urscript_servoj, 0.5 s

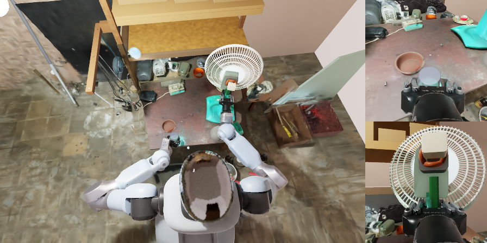R joints -44 54 -5 103 34 1 44, 655 -250 260, 98 -14 10, -14 -99 -1, 34. L joints 48 -38 23 -126 -69 28 -49, 420 104 49, 68 -24 -69, -32 -95 1, 61. Camera -34 52 1243, 43 -1 -90, -5 -100 -2
servoj([-0.7632, 0.9460, -0.0802, 1.7890, 0.5968, 0.0223, 0.7627]) # right
rq_move(172) # right
servoj([0.8350, -0.6648, 0.3981, -2.2077, -1.2110, 0.4952, -0.8530]) # left
rq_move(106) # left

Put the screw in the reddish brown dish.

rq_move(255) # right
servoj([0.7836, -0.5804, 0.4013, -2.2970, -1.3295, 0.4999, -0.9145]) # left
rq_move(65) # left
